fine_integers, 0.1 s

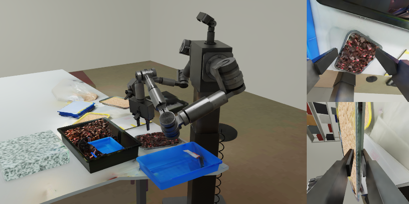R 494 -337 116, 58 70 -41, -26 -33 -91, 12. L 412 195 143, -8 -9 -99, 64 -77 2, 69. Camera 528 1773 863, -10 -93 -34, -99 11 0
49402,-33676,11607,-19109,6730,-4448,1180,41234,19489,14253,28935,10427,-1628,6871

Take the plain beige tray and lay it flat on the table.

49698,-39540,9782,-18897,7825,-5017,0,41089,20886,12259,27931,12637,-1921,7658
